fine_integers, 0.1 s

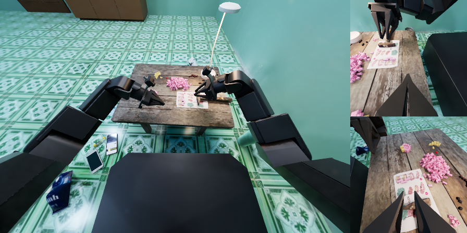R 571 -87 74, 22 75 -62, 96 -29 0, 22. L 498 82 77, -10 -86 -50, -99 11 0, 0. Base. Camera 218 24 439, 50 -1 -86, 1 -100 1
57099,-8730,7415,-19534,-14537,-9444,2248,49773,8197,7719,14814,-16557,8508,0,0,0,0

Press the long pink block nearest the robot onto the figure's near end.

57102,-8715,7425,-19533,-14536,-9449,2230,49772,8209,7729,14816,-16537,8510,0,1021,0,0
